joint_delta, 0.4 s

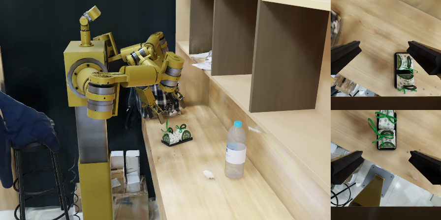R joints -7 105 16 -87 57 106 80, 287 16 150, 36 18 -91, 46 -89 0, 90. L joints -16 87 13 -102 -85 98 -139, 433 188 168, 43 21 -88, 45 -89 1, 90. Camera 81 -1767 868, 13 93 -34, 99 -14 0

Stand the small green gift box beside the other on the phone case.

done
